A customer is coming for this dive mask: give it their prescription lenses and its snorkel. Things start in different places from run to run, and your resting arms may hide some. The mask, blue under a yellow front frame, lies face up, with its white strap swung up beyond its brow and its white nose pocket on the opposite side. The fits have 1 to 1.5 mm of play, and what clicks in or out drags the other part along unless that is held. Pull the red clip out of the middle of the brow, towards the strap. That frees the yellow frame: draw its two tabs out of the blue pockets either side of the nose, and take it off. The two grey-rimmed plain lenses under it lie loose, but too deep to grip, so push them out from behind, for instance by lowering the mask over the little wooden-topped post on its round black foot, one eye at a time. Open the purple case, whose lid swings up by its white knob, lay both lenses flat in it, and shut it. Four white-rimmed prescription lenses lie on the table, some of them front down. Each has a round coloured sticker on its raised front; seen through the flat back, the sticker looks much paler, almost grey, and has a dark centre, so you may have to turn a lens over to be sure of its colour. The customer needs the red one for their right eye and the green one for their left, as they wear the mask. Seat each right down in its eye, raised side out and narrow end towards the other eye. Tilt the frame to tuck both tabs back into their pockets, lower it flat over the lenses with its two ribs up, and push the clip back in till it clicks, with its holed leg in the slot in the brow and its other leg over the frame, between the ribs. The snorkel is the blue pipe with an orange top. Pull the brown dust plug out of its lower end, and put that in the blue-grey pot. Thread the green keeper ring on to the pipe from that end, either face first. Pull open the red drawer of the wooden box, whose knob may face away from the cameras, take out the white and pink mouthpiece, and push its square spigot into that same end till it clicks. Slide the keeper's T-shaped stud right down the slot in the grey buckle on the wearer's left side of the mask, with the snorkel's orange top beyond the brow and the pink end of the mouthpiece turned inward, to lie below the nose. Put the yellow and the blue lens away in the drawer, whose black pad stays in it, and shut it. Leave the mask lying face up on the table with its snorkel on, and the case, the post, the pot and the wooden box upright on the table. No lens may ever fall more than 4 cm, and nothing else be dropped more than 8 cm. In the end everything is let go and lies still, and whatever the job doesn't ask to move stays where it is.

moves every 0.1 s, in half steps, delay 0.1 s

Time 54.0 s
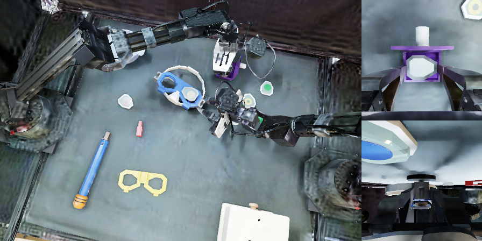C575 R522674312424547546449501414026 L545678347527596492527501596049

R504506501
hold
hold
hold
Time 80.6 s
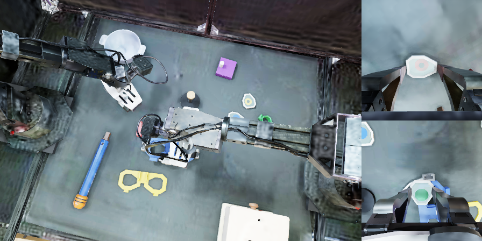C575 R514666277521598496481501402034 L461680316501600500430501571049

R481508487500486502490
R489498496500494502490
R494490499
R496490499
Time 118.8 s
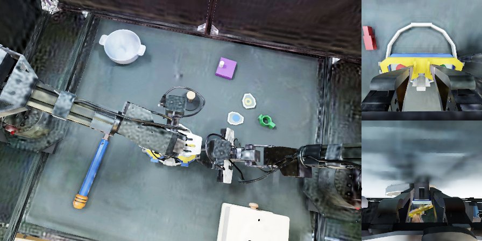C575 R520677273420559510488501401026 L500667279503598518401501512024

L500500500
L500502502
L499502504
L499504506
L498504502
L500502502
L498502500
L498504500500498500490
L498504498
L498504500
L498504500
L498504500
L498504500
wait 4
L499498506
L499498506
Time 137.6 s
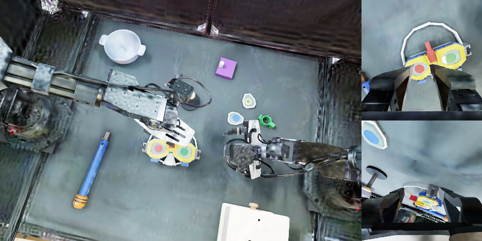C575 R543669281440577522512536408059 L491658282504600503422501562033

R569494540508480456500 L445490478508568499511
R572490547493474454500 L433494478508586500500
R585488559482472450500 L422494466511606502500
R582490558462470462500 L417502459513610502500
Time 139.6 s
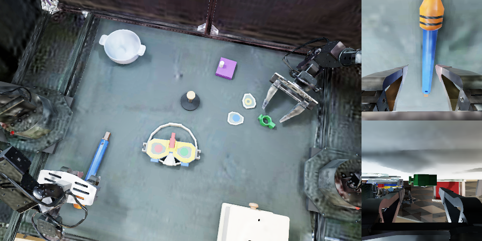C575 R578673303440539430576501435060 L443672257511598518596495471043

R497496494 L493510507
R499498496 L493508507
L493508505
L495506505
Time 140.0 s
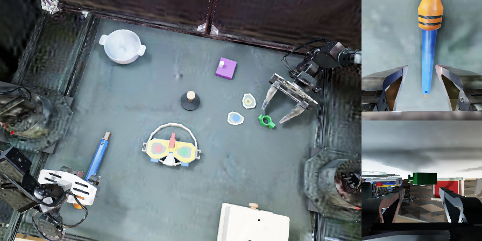C575 R578673302440538429577501436060 L443672257510598519596496471043

L497504505
hold
hold
hold
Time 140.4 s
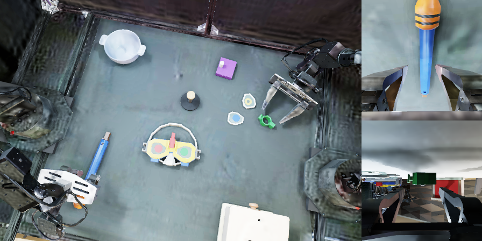C575 R578673302440537429577501436060 L442673258510598520596496471043

hold
R495506495 L498512502502500502500
R490512490 L497524507505500503500
R490520488 L494532509507500505500
R489522486 L494534509507500505500
R487522486 L495522507507498503500
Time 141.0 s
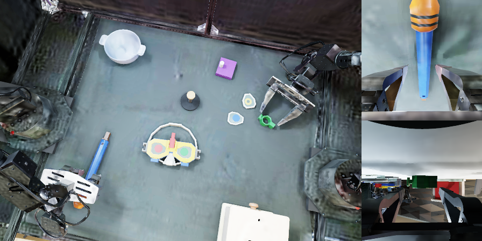C575 R576675301440537429577501436060 L442677259508597522595500470043

R487522486 L498508502
R492514491
R497508496
hold
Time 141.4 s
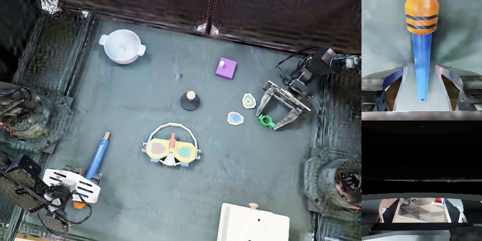C575 R574677299440537429577501436060 L441679259507597524596501470043

hold
hold
hold
hold
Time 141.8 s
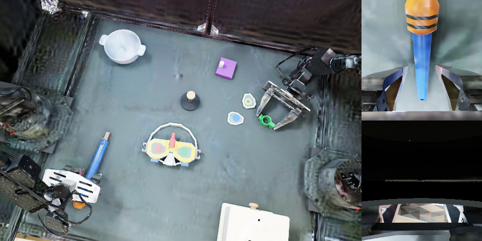C575 R574678299440537429577501436060 L441679259507597525596501471043

hold
R500500500500500500460 L502500498498500500460
R500500500500500500460 L501500496498500500460
R500500500500500500460 L500500498500500500470
R500500500500500500460 L500498498498500500480
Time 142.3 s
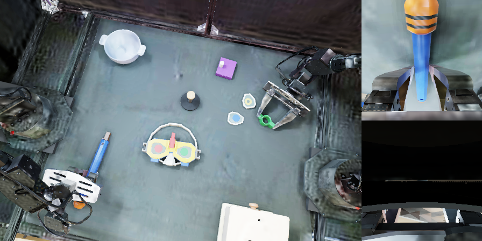C575 R574678299440537429577501436053 L441679259507597525596501471021

R500500500500500500460 L502500500500500500480
L502500500500500500480
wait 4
R495480497507498495490 L500478498
R493462495517498491490 L500456500
R471452485550494472490 L511440526493466493490
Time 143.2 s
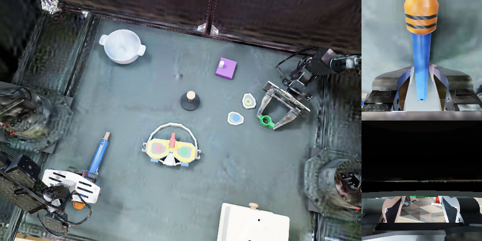C575 R574676298442541430577501436053 L441676259506597525596501471021

R452454474575490457490 L524436550486432488490
R438464465590486450490 L545444567483402487490
R436476463594486449490 L554456571486392488490
R442486472589488455490 L565464565488390490490
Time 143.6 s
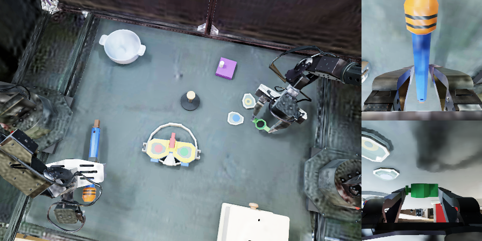C575 R566671293462579451581503442053 L446667267503598520599495512021

R445490478580488460490 L570470560488390492490
R450496483571488466490 L580474556491390494490
R453496487567486469490 L586478555491388496490
R449500491567486469490 L594482553491388498490
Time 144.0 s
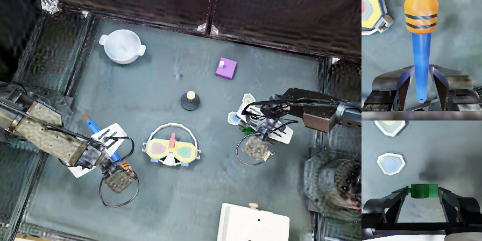C575 R559672287491599492586503449053 L458662278496599513569493572021

R446504492567486469490 L600486554491388498490
R452512495556486475490 L610488552493390497490
R461516499545486479490 L616490551494390499490
R473510509527492491490 L626494551492390500490
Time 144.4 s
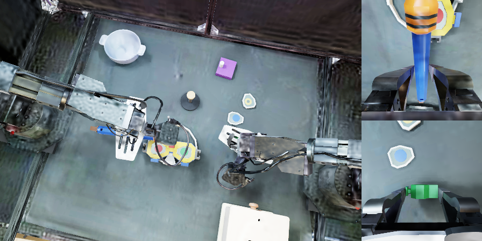C575 R553675284512594530590502457053 L478660288491600503497497600021

R480500510512496498490 L632496550490390500490
R483494507 L642502550490390500490
R485494507 L647506547490392500490
R485494507 L646514537488400500490
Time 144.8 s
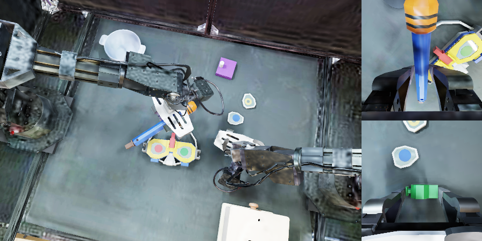C575 R552676284514593535591502459053 L498662295491599492441501580021

R485494507 L642516530488408500490
R487496505 L628520518488424500490
R493496503 L614522509488434500490
R498498502 L593520499489450498490
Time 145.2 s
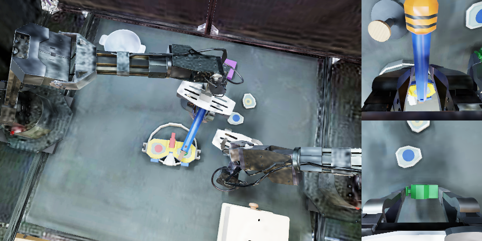C575 R551676285513593536591503459053 L524669298497598480406504533021

L578518493491460498490
L553516492495474497490
L537510493497482496490
L522498496497490496490
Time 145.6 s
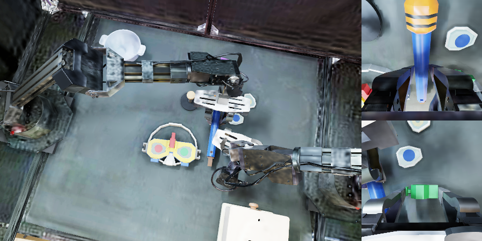C575 R551676285513593536591503459053 L533674297500597476401503516021

L514488497
L508480500
L508478500
L508478500
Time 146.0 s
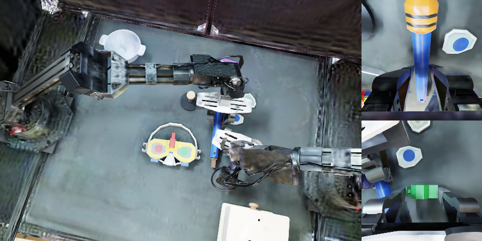C575 R551676285513593536591503459053 L535676296500597475401503513021

L506478501
L504482501
L504484501
L504484501
L504486501
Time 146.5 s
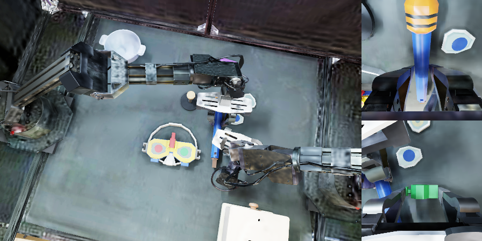C575 R551676285513593536591503459053 L535676296501597475401504512021

L502486502
L502492500
L500496500
hold
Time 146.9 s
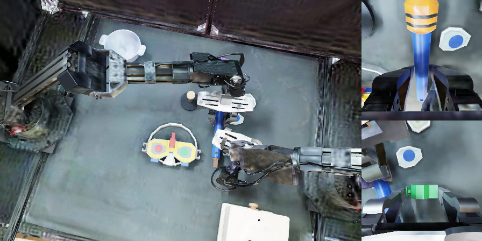C575 R551676285513593536591503459053 L536674296502597475401505512021

hold
L498504500
L498504498
L498504500
R500504500 L498510500
R500508500500500498490 L496516501501500504490
R504512499 L494520501
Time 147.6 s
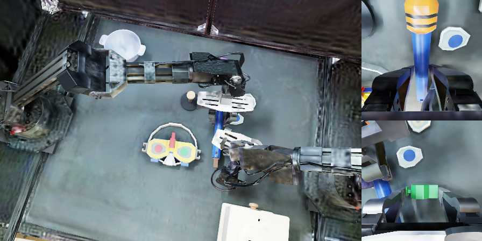C575 R550676285512593536591504459053 L536674296502597475401505512021

R506516499499500494490 L494524501501502506490
R508520500499500494490 L494528499499502506490
R508520500499500492490 L494534499499500506490
R508520499499500494490 L496534499
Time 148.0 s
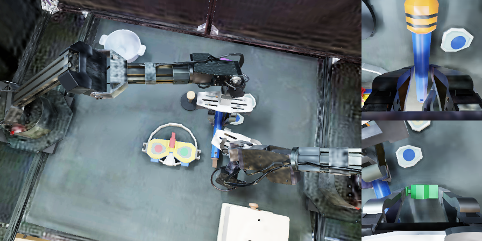C575 R551677285513593535591503459053 L535675296500597475401504512021

R508520499499500494490 L494534499499500506490
R506516499 L494530499499500506490
R506514501 L492528500499500506490
R508512500 L496520501
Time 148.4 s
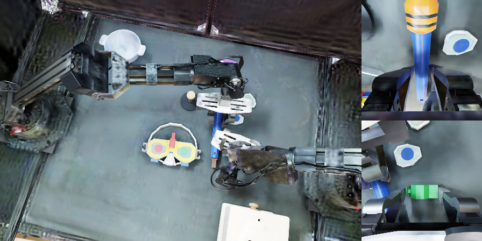C575 R551678285514593535591502459053 L535677296500597475401503512021

R506510501 L496520501
R506510499 L496520501
R506510501 L496520501
R506506501 L498514498
R504506499 L500506500
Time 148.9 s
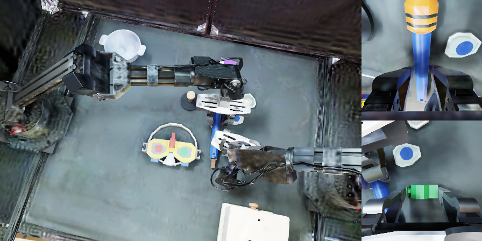C575 R551679285515592535591501459053 L534679296498597475401502512021

R504504499 L500504500
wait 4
L498504500
hold
hold
R502500500500500498514
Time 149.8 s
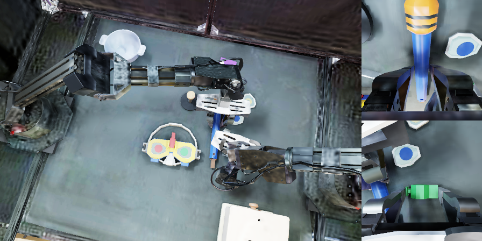C575 R551679285515592535591500459053 L534679296498597475401501512021

R500500500500500500508
R500502500500500500507
R500500500
R497480493
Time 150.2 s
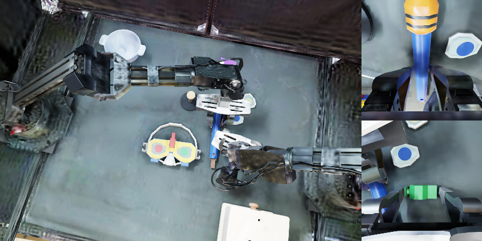C575 R552680285516592535591500459060 L534679296498597475401501512021

R491462487
R479436474494496503500
R462418458487490509500
R432430442469476518480
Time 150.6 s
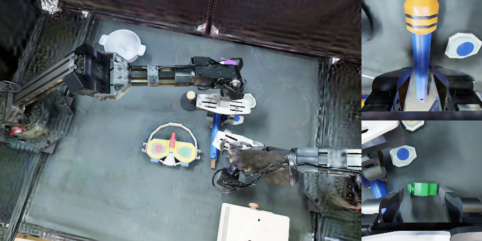C575 R552674282518593533591497459060 L534679296498597474401501512021

R408452432452466525480
R402476433446466527488
R406490443448470526500
R425512459459478520500
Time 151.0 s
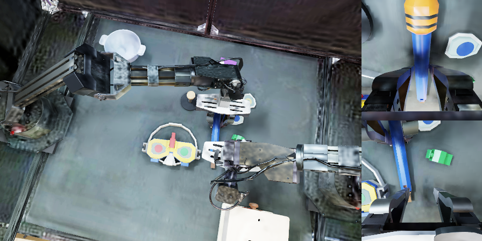C575 R538669269502600504598498482041 L534679296498597474401501512021

R441526468467484519500
R462532483482492512500
R477528494491500508500
R486514501
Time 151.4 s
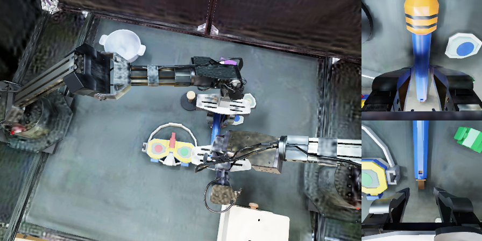C575 R532674265497599490599502489041 L534679296498597474401501512021

R490504502
R492498501
R494498499
R494496501
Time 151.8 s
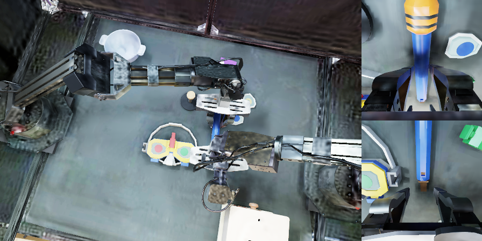C575 R531676265496599489599503488041 L534679296498597474401501512021

R494496499
R496496501
R496496503
R496496501
R496496501
R496496501
R496496501
R496498501
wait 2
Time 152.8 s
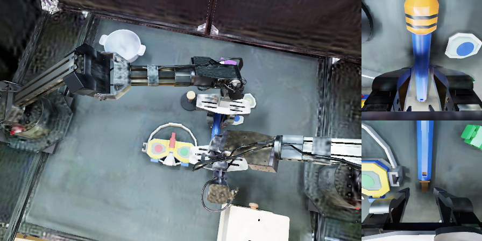C575 R530675265495599489599504488041 L534679296498597474401501512021

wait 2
R504510499500500498500
R506520499499498494500
R510528498499498492500
R512534498498500490500
R508522499
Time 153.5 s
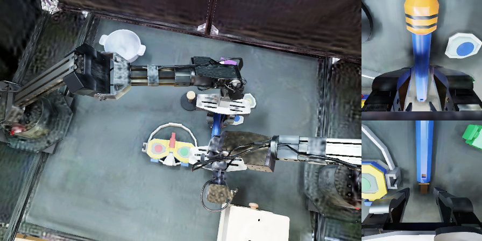C575 R531678265497599488599501489041 L534679296498597474401501512021

R506512499
R504506499
R502506500
R504506499
R502506500
R504504499
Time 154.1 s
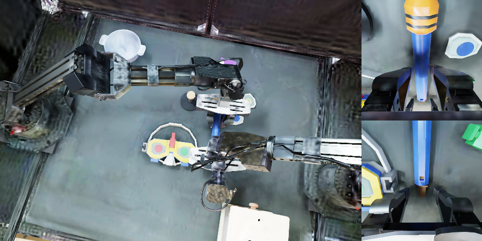C575 R532680265499599488599499489041 L534679296498597474401501512021

hold
hold
hold
R502502500500500500460
R500502500500500500460
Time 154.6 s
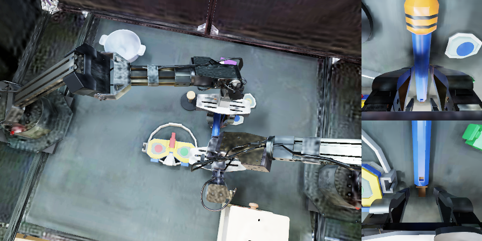C575 R532680265499599488599499489027 L534679296498597474401501512021

R502502500500500500474
R502500500500500500490
R502502500500500500490
R502502502500500500490
hold
R501502485 L499502506
R499502472 L501502514
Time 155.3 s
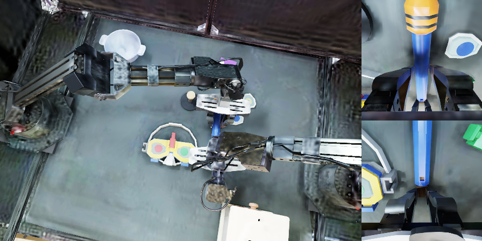C575 R532680265499599488599500488011 L534679296498597474401501512021

R497502462 L502502520
R494500448 L503502526
R494500436500494500490 L502502532
R494500426498492500490 L504502540
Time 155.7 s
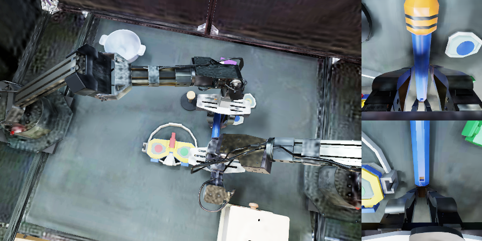C575 R531680264498599490599500483011 L534679295497596473401501514021

R494500416496490499490 L503502550
R495500407496488499490 L506500562506496499490
R497500443498492498490 L505502556504496499490
R499500482 L503502536
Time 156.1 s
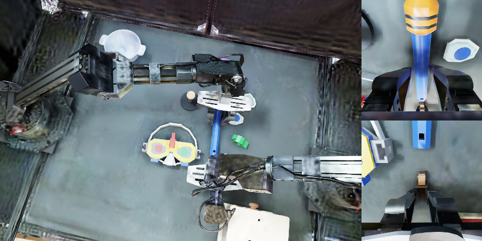C575 R530680252499599488599499489011 L535679300498596474401501513021

R499498494 L500500522
R499498496 L499500518
R499498496 L499500518
L499502518
L499502516
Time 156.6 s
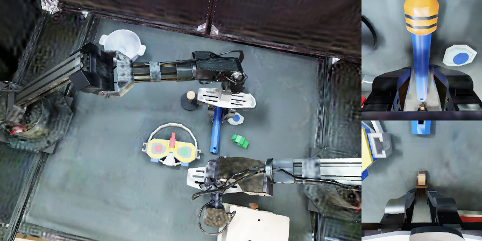C575 R530680252500599488599499489011 L535679301498596474401501513021

L499502516
L500502512
L500500508
R496500499 L499502506
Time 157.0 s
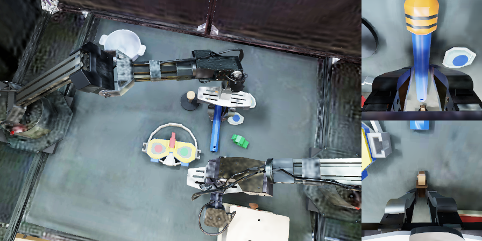C575 R530680252500599488599499488011 L535679302498597474401502513021

L500502508
L500502508
L499502506
L499502506
R498480500 L501492506
R500462500 L503482506502498498490
R468446492 L505474505501498494490
R434434486 L506468497500500492490
R407450481499500504490 L499466494501498494490
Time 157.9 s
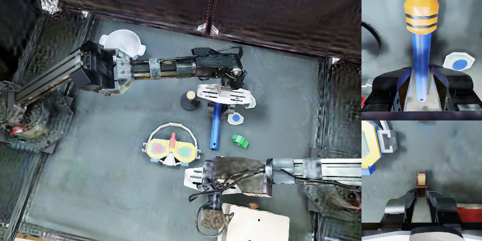C575 R525673250500599488599499488011 L535679304498597475401502512021

R399472481 L494464491499498496490
R399488481 L491464487
R403496480498500500490 L487466486497498496490
R413504482 L485468485496498499490
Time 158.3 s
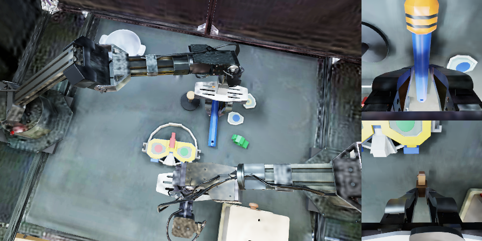C575 R508671246500599487599498488011 L532678306498597476401500510021

R420508485 L485470485
R433514488 L485472485496498499490
R443520490 L485470485
R460520493498500502490 L493470483
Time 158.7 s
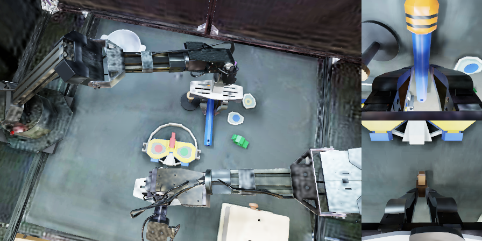C575 R497675244501599486599498488011 L529678306496597475400498509021

R475522497 L501470482
R485516499 L504472481
R490512500 L506472480
R492500501 L506472480
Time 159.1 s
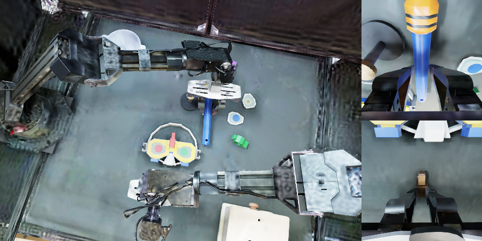C575 R493680244501599486599497488011 L528678307496597475400498508021

R494498501 L506474480
R496498501 L505478483
R496498503 L503488485
L502494487
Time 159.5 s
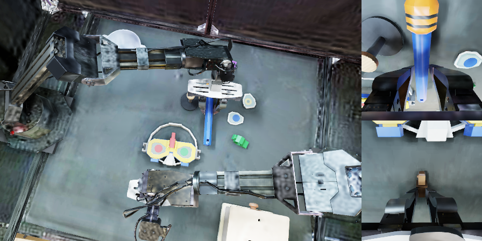C575 R493680243500599485599498488011 L529675305498596474400501508021

L501498494
R500498500500500500520
R500498500500500500520
R500496500500500500516
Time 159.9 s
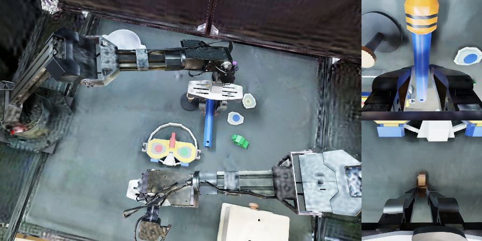C575 R493681243500599486599498488028 L529674304498596474400501509021

R500496500
hold
R498494502
R500496500
R498496500
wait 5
R500478500 L500502500
R500456502 L500506498500498502490
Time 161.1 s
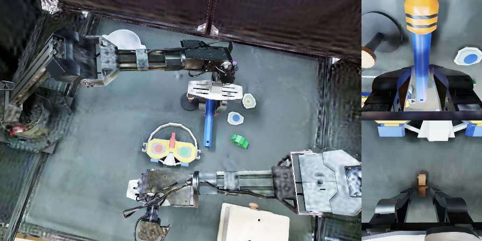C575 R493680243501599485599498488030 L529675304498596474400501509021

R519428513499522515500 L498510498
R535404526500544533500 L498512498
R563408543497566547512 L498516498499500504490
R587426561492580554512 L496516499
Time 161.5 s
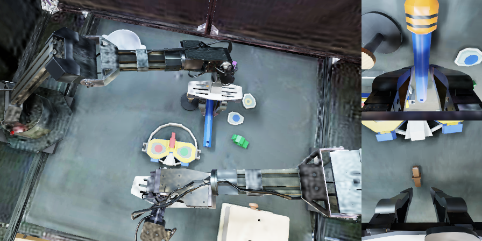C575 R496669245488598486596508472032 L528675304498596474400501509021

R601448570487586560507 L497520496
R610466573483588562500 L498524498
R616482574478586565500 L496524499
R618490575476582566500 L495522497
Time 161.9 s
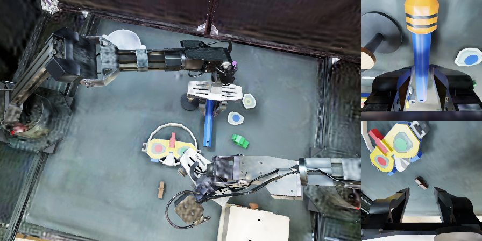C575 R512659256448585496560534427041 L529675304499596474400501509021

R622502576470580565500 L495522497
R629514577468578565500 L493522497
R626526576467572561500 L493522497
R626536574468566555500 L496516499
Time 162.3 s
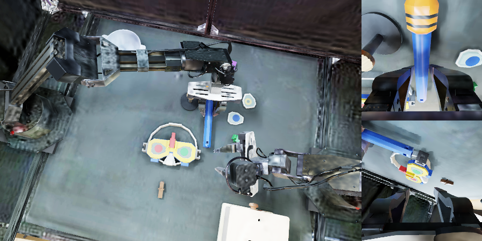C575 R532657269420558517502530405041 L528676304498596474400500508021

R614548564469558541500 L498510498
R602558554471550528500 L500504498
R580570538474536513500
R564572528478528504500
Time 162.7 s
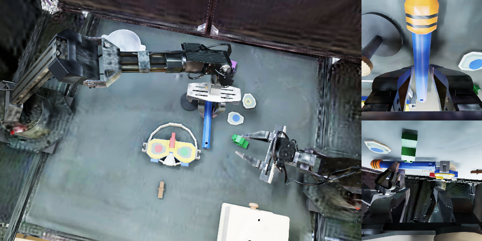C575 R550663281417540539460505409041 L528678304497596473400499509021

R543568514487516496500
R527562501495506493500
R520544496497500494500
R517528495497500494500
